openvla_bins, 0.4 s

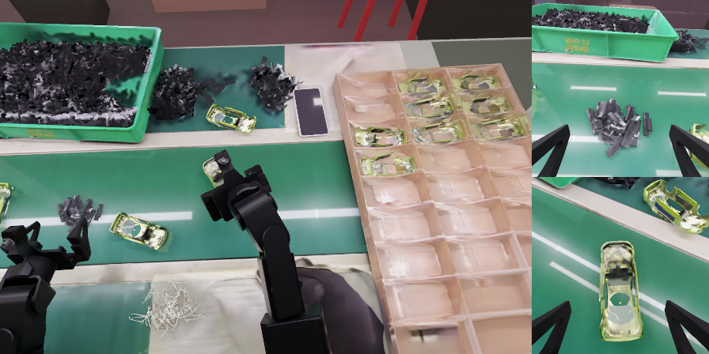R -84 18 747, -38 -26 89, 85 -48 23, 93. L -441 104 706, -5 -70 71, 100 -7 0, 99. Camera 748, 0 -42 -91

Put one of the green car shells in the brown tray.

122 124 129 126 125 122 236 128 128 128 128 128 128 252
